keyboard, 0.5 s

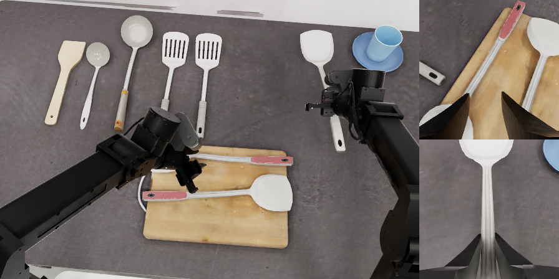R 319 775 479, -5 77 64, 100 2 6, 16. L -16 760 310, 56 78 27, 43 -1 -90, 37. Camera 854, 2 90 43, 100 -2 0

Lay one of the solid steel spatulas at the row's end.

R> d14 f47 w27 e5 x16 L> d29 f2 s45 i1 e17 l1 x4
